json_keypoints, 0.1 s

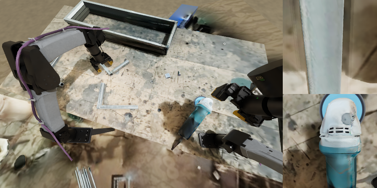R 154 -320 197, 26 -2 -97, -63 -76 -16, 92. L 438 275 27, -1 1 -100, 68 -74 -1, 70. Camera 65 -4 549, 33 4 -94, 3 -100 -3
{"right": {"points": [123.3, -318.3, 312.9, 189.3, -277.7, 205.6, 119.2, -362.7, 188.3]}, "left": {"points": [439.8, 273.8, 146.5, 468.8, 241.6, 25.9, 408.0, 307.9, 27.1]}}

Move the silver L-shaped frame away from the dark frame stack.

{"right": {"points": [123.1, -318.4, 313.0, 189.6, -277.2, 205.9, 118.7, -363.2, 188.3]}, "left": {"points": [440.3, 279.9, 139.8, 470.0, 247.8, 19.5, 409.9, 313.3, 20.1]}}
